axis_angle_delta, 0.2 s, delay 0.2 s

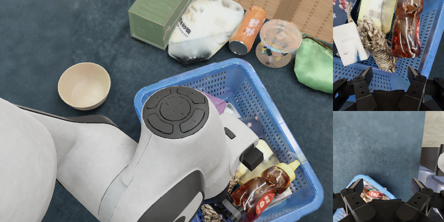R 335 -252 315, 0 -1 -100, -100 -3 0, 85. L 352 -23 119, 7 -23 -97, -33 -92 19, 62. Camera 175 -29 782, 39 23 -89, 51 -86 0

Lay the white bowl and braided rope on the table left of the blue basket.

left position: 0.4 0.0 -0.9; rotation: -0.10 -0.89 0.44 1.2; gripper: 6.2
